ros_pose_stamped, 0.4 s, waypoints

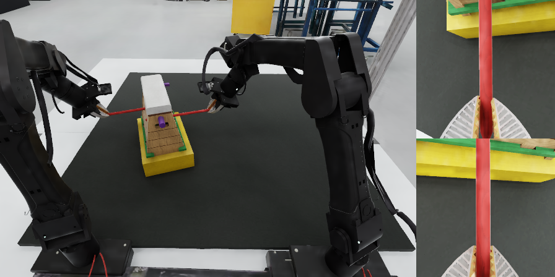R 418 8 157, 14 52 -84, 89 30 33, 7. L 373 345 161, 44 -34 -83, -89 -30 -34, 7. Camera -208 -4 563, 76 3 -65, 4 -100 0
right_pose: {position: {x: 0.4177, y: 0.0081, z: 0.1574}, orientation: {x: -0.530, y: -0.801, z: -0.266, w: 0.087}}
right_gripper: {position: 0.0075}
left_pose: {position: {x: 0.3733, y: 0.3450, z: 0.1615}, orientation: {x: 0.754, y: -0.590, z: 0.289, w: 0.001}}
left_gripper: {position: 0.0074}

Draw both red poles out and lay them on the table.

right_pose: {position: {x: 0.4202, y: -0.0015, z: 0.1592}, orientation: {x: -0.523, y: -0.803, z: -0.269, w: 0.094}}
right_gripper: {position: 0.0054}
left_pose: {position: {x: 0.3715, y: 0.3531, z: 0.1622}, orientation: {x: 0.750, y: -0.594, z: 0.290, w: 0.004}}
left_gripper: {position: 0.0052}
